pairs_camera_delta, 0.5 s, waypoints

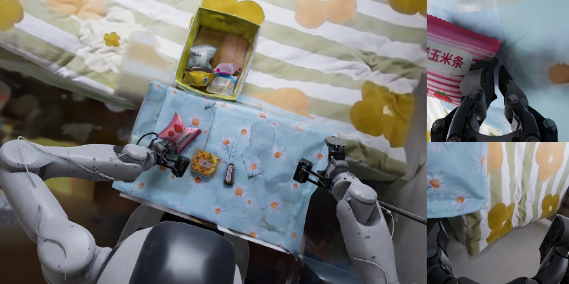R 349 36 1244, -11 -52 85, 19 -85 -50, 120. L -157 26 1434, 39 -16 91, -44 83 34, 0. Camera 1450, 0 -7 -100

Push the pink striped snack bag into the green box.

R: position x=+0 y=+0 z=+0 rotation rx=+0.4 ry=+0.0 rz=-0.3 grip=+1 | L: position x=+41 y=-72 z=+5 rotation rx=+0.6 ry=+0.6 rz=+5.6
